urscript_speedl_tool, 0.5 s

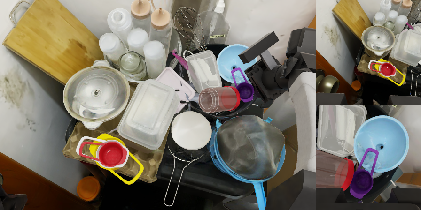R 287 573 376, -15 82 55, 81 -22 55, 21. L -230 401 59, 3 60 80, 100 0 -3, 18. Camera 729, -1 86 51, 100 1 0

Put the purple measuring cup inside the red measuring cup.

speedl(in_tool([-0.001, 0.000, 0.000, 0.00, 0.01, -0.01]), a=5) # right
rq_move(177) # right
speedl(in_tool([0.000, 0.000, 0.000, 0.00, 0.00, 0.00]), a=5) # left
rq_move(192) # left
